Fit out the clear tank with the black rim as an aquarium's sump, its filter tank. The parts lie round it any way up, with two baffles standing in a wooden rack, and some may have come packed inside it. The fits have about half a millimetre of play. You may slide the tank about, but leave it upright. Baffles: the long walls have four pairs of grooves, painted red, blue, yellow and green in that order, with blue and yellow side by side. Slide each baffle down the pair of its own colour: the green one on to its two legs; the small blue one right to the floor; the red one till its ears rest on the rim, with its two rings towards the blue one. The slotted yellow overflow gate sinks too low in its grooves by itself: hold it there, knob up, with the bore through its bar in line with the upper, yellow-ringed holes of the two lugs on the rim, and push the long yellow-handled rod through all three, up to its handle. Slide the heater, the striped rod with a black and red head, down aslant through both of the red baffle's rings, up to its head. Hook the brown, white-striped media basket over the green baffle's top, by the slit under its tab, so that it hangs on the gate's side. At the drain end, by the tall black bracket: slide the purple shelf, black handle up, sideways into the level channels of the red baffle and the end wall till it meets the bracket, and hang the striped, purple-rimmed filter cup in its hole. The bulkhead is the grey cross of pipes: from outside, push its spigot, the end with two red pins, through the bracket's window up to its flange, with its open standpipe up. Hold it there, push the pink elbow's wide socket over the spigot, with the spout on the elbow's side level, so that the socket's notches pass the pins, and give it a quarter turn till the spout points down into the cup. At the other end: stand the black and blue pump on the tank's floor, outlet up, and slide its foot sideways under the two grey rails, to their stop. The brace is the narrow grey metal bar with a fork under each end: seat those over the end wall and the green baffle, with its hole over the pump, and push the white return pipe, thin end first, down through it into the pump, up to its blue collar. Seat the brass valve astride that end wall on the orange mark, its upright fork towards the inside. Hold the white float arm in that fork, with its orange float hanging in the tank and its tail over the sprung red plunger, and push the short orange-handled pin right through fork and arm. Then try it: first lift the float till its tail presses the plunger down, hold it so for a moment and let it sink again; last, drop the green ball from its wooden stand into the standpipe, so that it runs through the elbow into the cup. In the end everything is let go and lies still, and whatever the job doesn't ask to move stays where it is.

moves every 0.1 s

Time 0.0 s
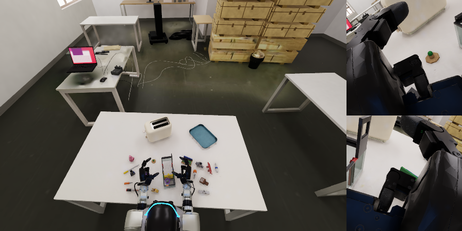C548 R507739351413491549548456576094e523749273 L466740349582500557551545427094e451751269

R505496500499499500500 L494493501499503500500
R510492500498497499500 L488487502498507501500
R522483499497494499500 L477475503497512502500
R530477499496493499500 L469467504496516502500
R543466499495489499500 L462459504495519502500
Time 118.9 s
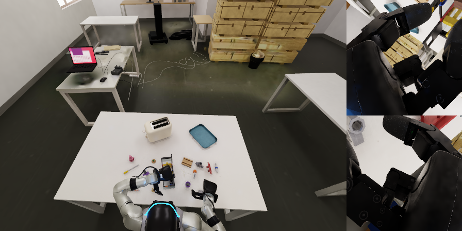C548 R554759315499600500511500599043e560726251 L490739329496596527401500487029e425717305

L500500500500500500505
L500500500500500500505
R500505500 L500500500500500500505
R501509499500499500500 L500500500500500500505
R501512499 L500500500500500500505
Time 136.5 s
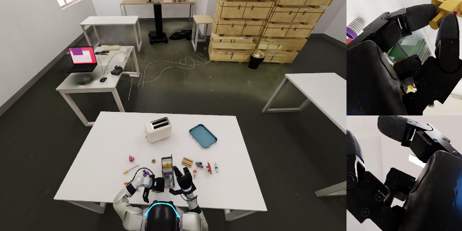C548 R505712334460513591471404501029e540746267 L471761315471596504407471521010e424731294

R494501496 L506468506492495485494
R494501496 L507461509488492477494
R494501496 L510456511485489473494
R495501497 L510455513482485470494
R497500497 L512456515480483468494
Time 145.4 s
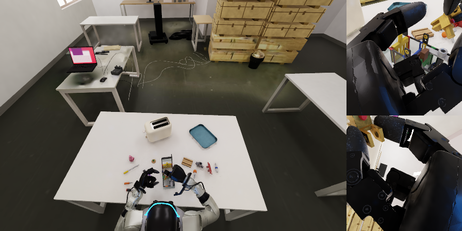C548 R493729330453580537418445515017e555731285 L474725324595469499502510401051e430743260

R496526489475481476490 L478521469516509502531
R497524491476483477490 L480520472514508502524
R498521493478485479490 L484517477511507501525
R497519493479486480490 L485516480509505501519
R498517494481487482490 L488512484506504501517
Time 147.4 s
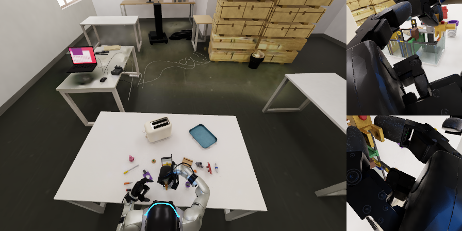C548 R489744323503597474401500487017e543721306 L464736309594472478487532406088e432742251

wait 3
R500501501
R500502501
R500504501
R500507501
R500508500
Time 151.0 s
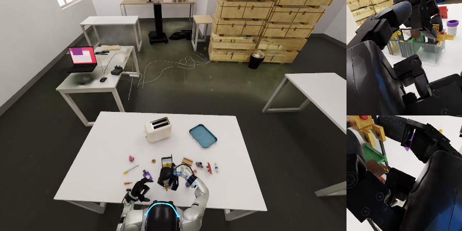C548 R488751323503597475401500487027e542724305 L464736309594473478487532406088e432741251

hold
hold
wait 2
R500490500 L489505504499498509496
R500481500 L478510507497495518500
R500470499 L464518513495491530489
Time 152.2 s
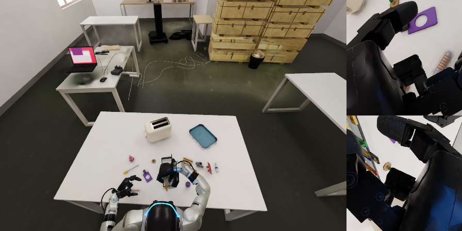C548 R489735323503597474401500486027e543717308 L441748318589545495488512402066e418730253

L445524519494485543480
L445524519494485543485
L445522519494486543481
L447521519495486541487
L456517515496488533487
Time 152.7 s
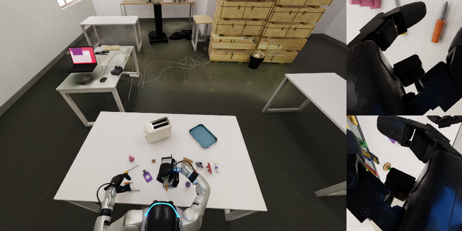C548 R489735323503597474401500487027e544717308 L422759325548588501501501400042e413724257

L465513511497490526492
L474508507498493518493
L479505506499494514495
L485501505500496509500
L488498504501497506500
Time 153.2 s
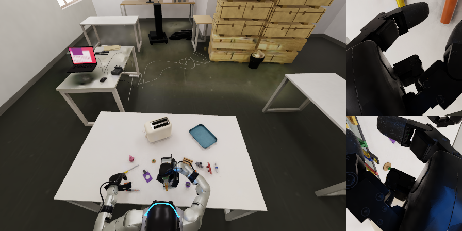C548 R489735323503597474401500487027e544717308 L415763327528596501507498400035e412723260

L491496503501498503500
L492496503502498502500
L492496503502498502500
L492496504502498502500
L494496503
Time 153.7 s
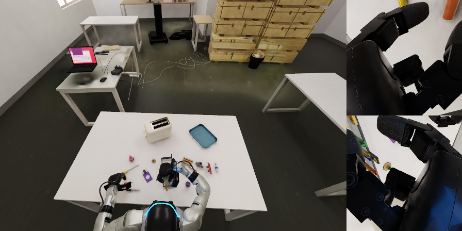C548 R489735323503597475401500487027e544717308 L413763328527596501509499400034e412723260

L496497502
L498498501
hold
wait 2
L501505500500500500494
L501510501499499500494
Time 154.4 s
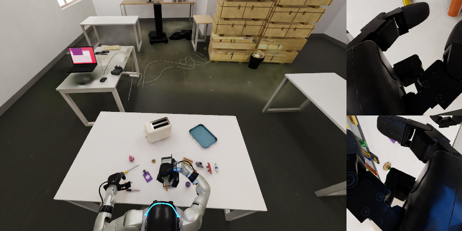C548 R489735323503597475401500487027e544717308 L413763328525597503509500400032e412723261

L502513500499499500495
L503513499
L503510499
L503509500
L504510500
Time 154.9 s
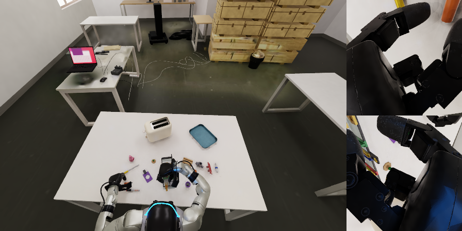C548 R489735323503597475401500487027e544717308 L413767329525597503511500401030e413725261

L503509499
L503506499
L503504500
L503504500500500499489
L504505500500500498489
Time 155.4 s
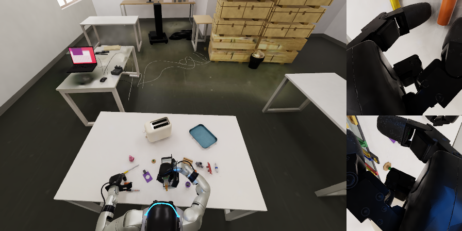C548 R489735323503597475401500487027e544717308 L413769329525597503511500401025e413726262

L503504500500500499475
L503503500500501499479
L503503499500501499488
L503502499499501499493
L503502499499501499493
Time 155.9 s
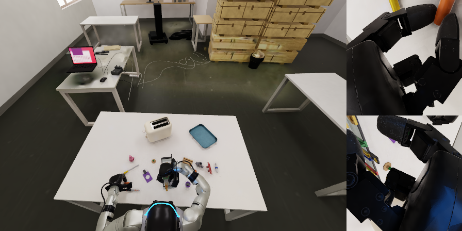C548 R489735323503597474401500487027e544717308 L413769329525597503511500401010e413726262

L503502499499500499493
L503502499
L502502499
L502502499
L501502499
L501502499
L501502498
L500502498
L500501499
L500502498
L500502498
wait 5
R503498502501504506500 L500499499
R505496505502508512500 L500497499
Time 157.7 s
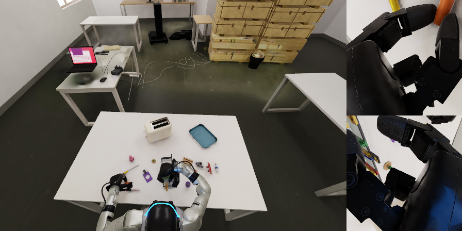C548 R490735323499597474401496490027e545718306 L414769329525597503510500401010e413726262

R508492508504514522500 L502491500500501500494
R508488509505517528500 L503486501
R509486511507519532500 L514479505500505498494
R509484512508520534500 L524473510501509497494
R510483513509521535500 L541467513500515495494
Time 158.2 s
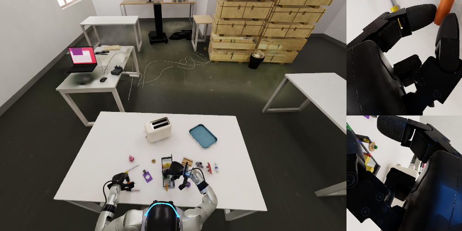C548 R494733327458589485410460514027e553725295 L419765328528596497504495400010e413725262

R511482513508521535500 L552464514499518493494
R511483512508521533500 L557464513497519492494
R510484512508520532500 L557467511496519492494
R509486510507518529500 L556468509496519493494
R509488509507516527500 L556469508496519493494
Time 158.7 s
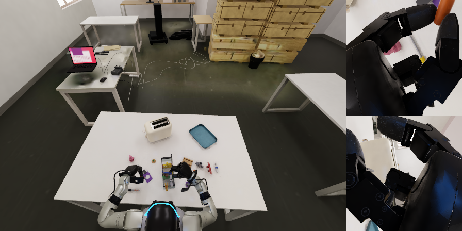C548 R499726333417554516453418533027e552736281 L446749334537591481472492404010e413725276

R508491507505513521500 L556471507495519492494
R506494505504511517500 L555473507494518492494
R502497502502506510500 L552474507495517492494
R499500500500502504500 L548476507494516493494
R498501498 L544476508495515494494
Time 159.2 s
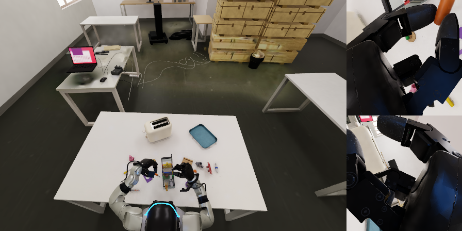C548 R502724335412537530473410533027e549740277 L471737336540584463444490418010e421724295

R498502498 L543476509496514494494
R498501497 L538479508496512494494
R497501497 L534480508497510495494
R497501497 L527482508499508496494
R498501497 L523484507500507496494
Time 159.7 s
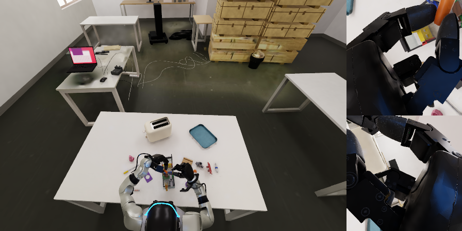C548 R501724335412537529473410534027e549740277 L486730338538578450430489430010e432722307

R499501498 L517486506500505497494
L515486506501504497494
L509489505502502498494
L505491504502501498494
L502492503503500499494
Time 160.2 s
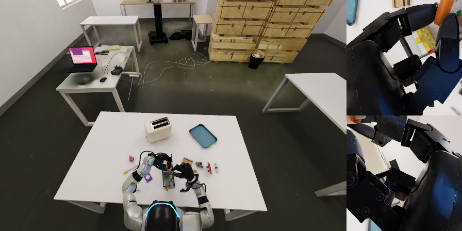C548 R501724334412537529473410534027e549740277 L491729339537576446426489433010e435720310

L502491502503500499494
L502491503503500499494
L502491503503500498494
L501493502503500498494
L500495502
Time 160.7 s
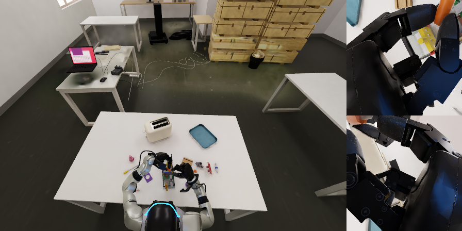C548 R501724334412537529473410534027e549740277 L491727339537576447426491434010e436720311

L500497501
L500498501
hold
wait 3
R495499501
R492498502500501501500
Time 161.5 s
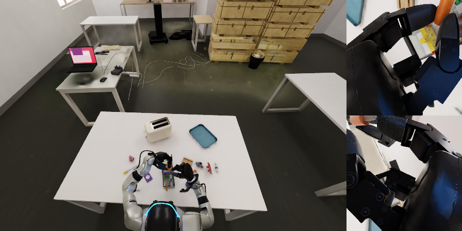C548 R500724334411537529474410534027e549740277 L491726340538577448426492433010e435720311

R490498503
R491499502500501501500
R491500503
R491501503
R491501503
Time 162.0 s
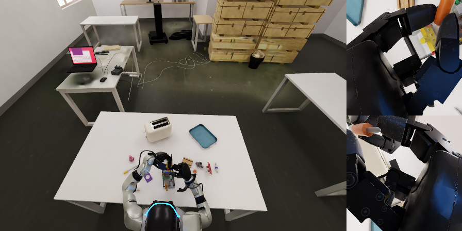C548 R497724335411536529475409534027e546742278 L491726340538577448426492433010e435720311

R494502503
R496501503
R498501502
R499501502499501500470
R499500502500501500470
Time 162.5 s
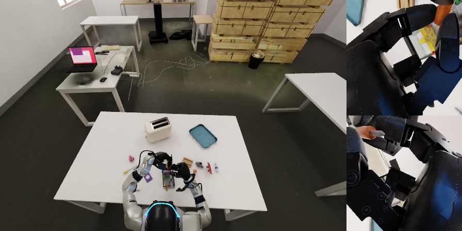C548 R496725335411536529475410535016e546742278 L491726340538577448426492433010e435720311

R499500501500501500480
R499500500500500500492
R499500500500500500492
R499500500500500500492
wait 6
L501500500500500500522
L501500500500500500522
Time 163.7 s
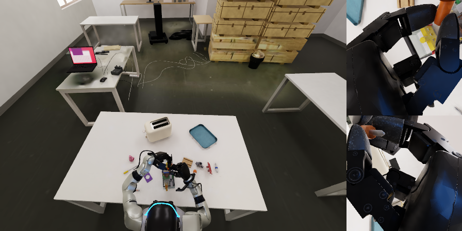C548 R496725336412536530475410535011e545742278 L491726340538577449426492433010e435719311

L500500500500500500517
L499501500500500501512
L499501500500500501509
L499501500500500501507
L499500500499500500506
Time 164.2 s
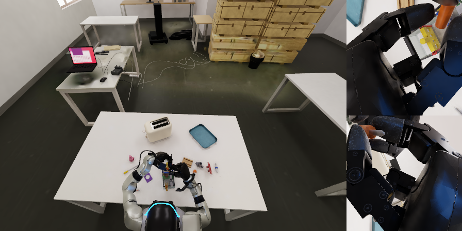C548 R495725335411536530475410535011e545742278 L491726339538577448426492434021e436719311

L499500500500500500506
L499500500500500500505
L499500500500500500505
L500500500500500500505
L500500500500500500505
L500500500500500500505
L500500500500500500505
L500500500500500500505
L497491503500500500505
L495483507500500500505
L492482506499496493505
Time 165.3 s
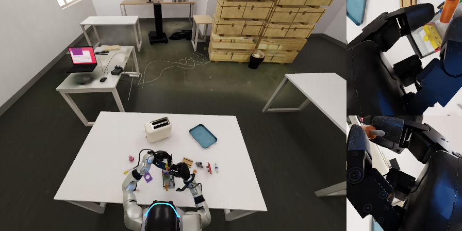C548 R495725336411536530475410535011e545742278 L490723341538577449426492434021e435719311

L491487502498492485505
L491495495497488477505
L493497492497486472505
L493498490497483467505
L493497489498482464505
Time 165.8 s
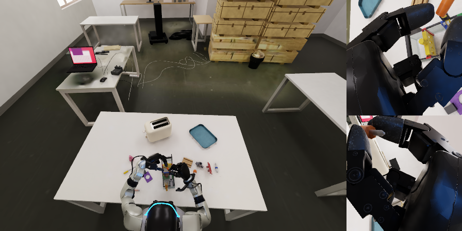C548 R495725336411536530475410535011e545742278 L486723339573552455442511419021e432731301

L492497489499481463505
L491496489500482465505
L493497489499483467506
L493498489499485469506
L495498489500487472506
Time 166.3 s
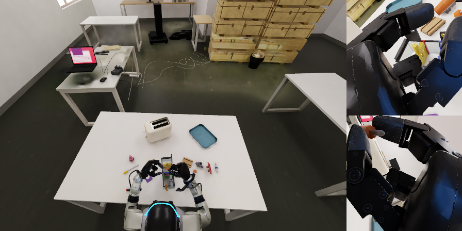C548 R495725336411536530475410535011e545742278 L481724335598505480479527406022e439747281

L496499489500488475505
L499499490500490478505
L500499490500493481505
L502498491500495485505
L503499492499497488505
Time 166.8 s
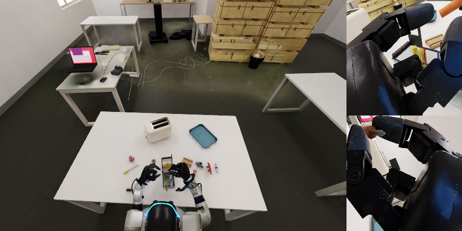C548 R495725336411536530475410535011e545742278 L478724333597478497503529404022e447751269

L505499494499500493505
L506499494500502496505
R499500499494498503493 L506499495500503498505
R499499498489495507493 L507500495500503498505
R497498497480492513493 L507500495499503498505
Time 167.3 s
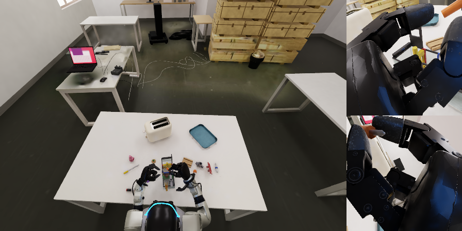C548 R495724335409533524479411541011e545742278 L477724333597474498506529404022e449751268

R495498496474490517493 L507500495499503498505
R495499495469488519493 L505499496500502498505
R494498494467487520493 L503499497500501499505
R494498493467487521493 L502500498500500499505
R493498493466487522493 L501499499500500500505
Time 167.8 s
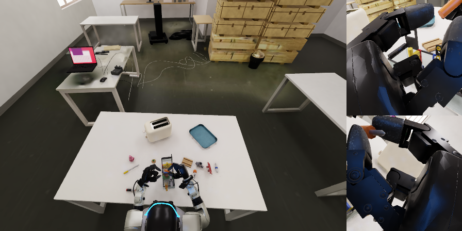C548 R494723333400509499493433574011e543744277 L479724331596473497505528404022e449751267

R494499493469487520493 L500500500500500500505
R494499494471487518493 L500500500500500500505
R494499495476490515493 L500500500500500500505
R495500495480492512493 L500500501500500500505
R496501496489495507493 L500500501500500500505
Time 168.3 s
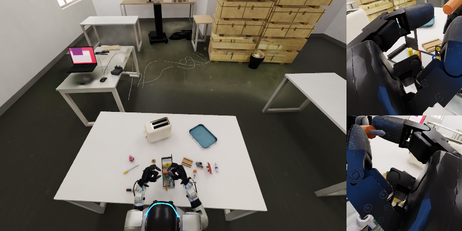C548 R492722332403482487495461592011e541745275 L479724331596472496505528404022e449751267

R497501497495497503493 L500500500500500500505
R498501498 L500501500500500500505
R498502498 L500501500500500500505
R498501498 L500501500500500500505
R498501498 L500500500500500500505
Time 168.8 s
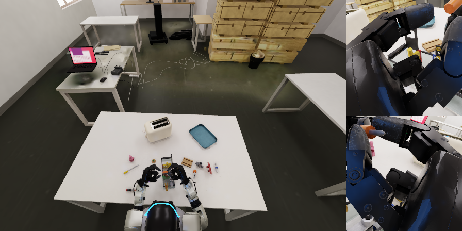C548 R492722331403480486495464593011e541745275 L479724331596472497505528404022e449751267

R498501499 L500500500500500500505
R499502499 L500500500500500500505
L500500500500500500505
L500500500500500500505
L500500500500500500505
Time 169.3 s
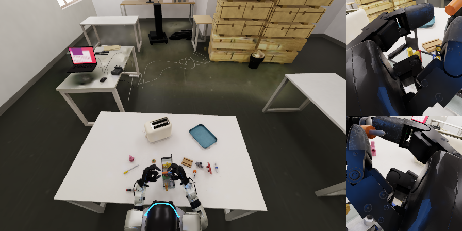C548 R491722331403479486494464593011e541745274 L479724331596472497505528404022e449751267

L500500500500500500505
R495501501497501500493 L500500500500500500505
R491503501495503500493 L500500500500500500505
R490503501495503500493 L500500500500500500505
R491503500496503500493 L500500500500500500505
R492503500497502500493 L500500500500500500505
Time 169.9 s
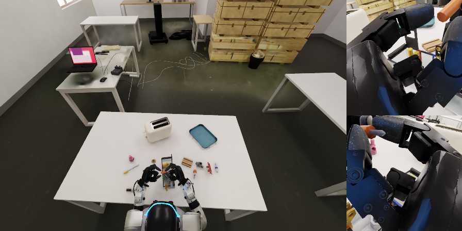C548 R488723331403478491498470595011e539746274 L479724331596472497505528404022e449751267

R491502499 L500500500500500500505
R491502499 L500500500500500500505
R493502500 L500500500500500500505
R496501500 L500500500500500500505
R498501501 L500500500500500500505
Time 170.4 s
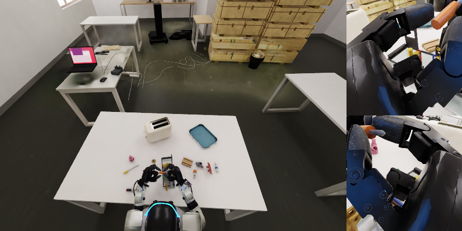C548 R486724331403478491498471596011e537747274 L479724331596472497505528404022e449751267

L500500500500500500505
L500500500500500500505
L500500500500500500505
L500500500500500500505
L500500500500500500505
L500500500500500500505
L500500500500500500505
L500500500500500500475
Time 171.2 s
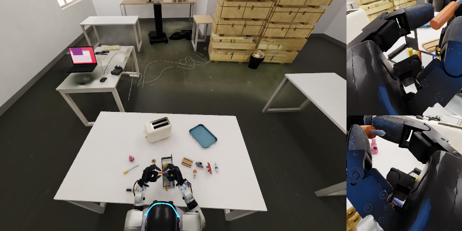C548 R485724331403478491498471596011e537747274 L479724331596472497505528404020e449751267

L500500500500500500475
L500500500500500500484
L500500500500500500493
L500500500500500500493
L500500500500500500493
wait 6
R500500500500500500521
R500500500500500500521
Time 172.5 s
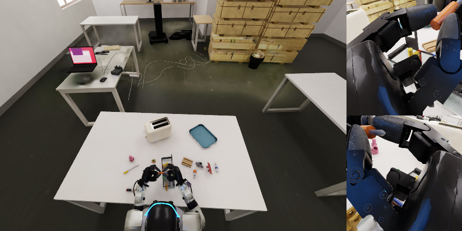C548 R485724331403478491498471596013e537747274 L479724331596472497505528404011e449751267

R500500500500500500515
R500500500500500500511
R500500500500500500508
R500500500500500500506
R500500500500500500505
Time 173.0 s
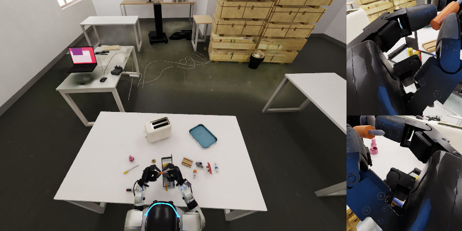C548 R485724331403478492498471596022e538746274 L479724331596472497505528404011e449751267

R500500500500500500505
R500500500500500500505
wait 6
R507495499
R514490498
R526494499504501492500
R535502501509503484500
R543516506515505472500
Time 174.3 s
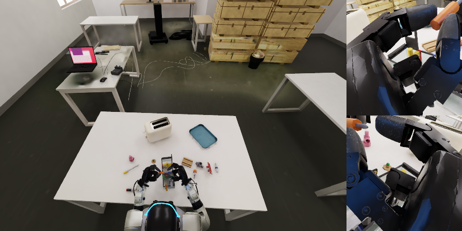C548 R494724331401492492495465593022e544744273 L479724331596472497505528404011e449751267

R546522508519506466500
R548528511521507462505
R549530512521508462505
R549531512521507461505
R550531512522508460505
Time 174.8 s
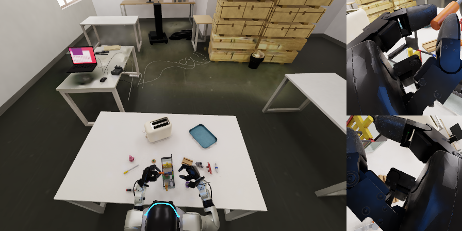C548 R514736335412548505476447581023e555736271 L479724331596472497505528404011e449751267

R550531512522508460505
R551531511522508460505
R549529511520507462505
R547527510519507464505
R540521509516506470505
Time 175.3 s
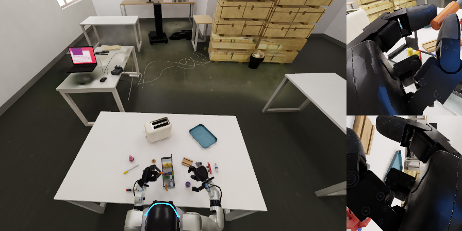C548 R533749339452582531450446568024e559732270 L479724331596472497505528404011e449751267

R534516507513505475505
R526511505509504482505
R522508504507504487505
R516502503505503493500
R512499502502503496500
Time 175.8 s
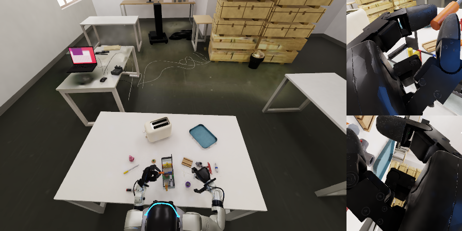C548 R540754340472587541440451563025e559731270 L479724331596472497505528404011e449751267

R509497501501503498500
R508496502501503499500
R507496502
R507496502
R505497501
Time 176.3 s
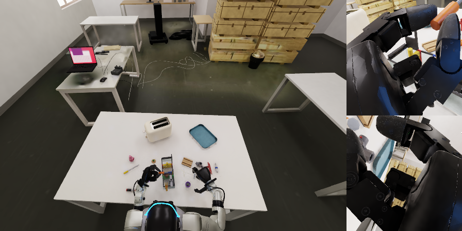C548 R541754340474587542440451564025e560731270 L479724331596472497505528404011e449751267

R503498501
R502499500
hold
hold
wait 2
R499505502
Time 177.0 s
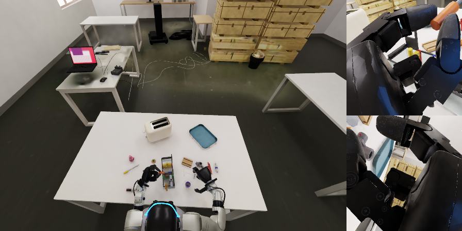C548 R542753340474586543441450564025e560731270 L479724331596472497505528404011e449751267

R498509503
R497513503
R496513502
R496511502
R496510502
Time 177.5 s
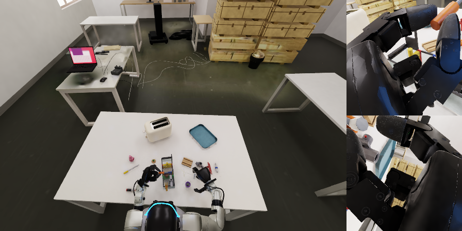C548 R542757342474586543442450564025e559732271 L479724331596472497505528404011e449751267

R496510502
R496510502
R497507501
R497504500
R497502500500498500473
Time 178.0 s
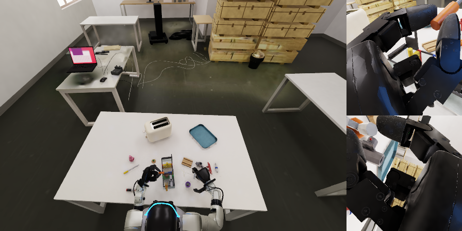C548 R541759342474586543442450564022e558733272 L479724331596472497505528404011e449751267

R497501500500498500473
R497502500500499500483
R498502500499499500493
R498502500499499500493
R498502500499499500493
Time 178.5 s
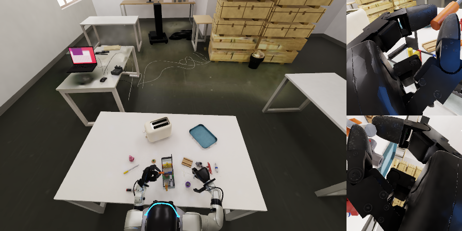C548 R541759342473586543441450564010e558733273 L479724331596472497505528404011e449751267

hold
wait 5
R500494499 L498504498497500502493
R500487500 L496508495493499504493
R494481499499499501493 L493514490488498506493
R489477499499499502493 L490517488485497508493
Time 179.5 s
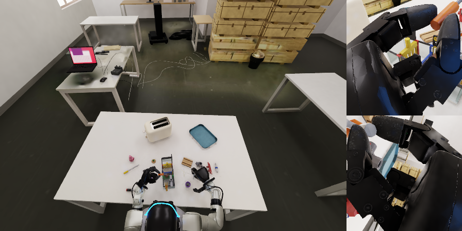C548 R539758341473588539440453565010e558733272 L477728329597477500504519402011e447750263

R482473499498498502493 L486525484479496511493
R477471497496498501493 L484530481475495513493
R473470496494497501493 L484537481475495512493
R471469495494497501493 L485539483477495511493
R469468495493496501493 L488535488483496508493
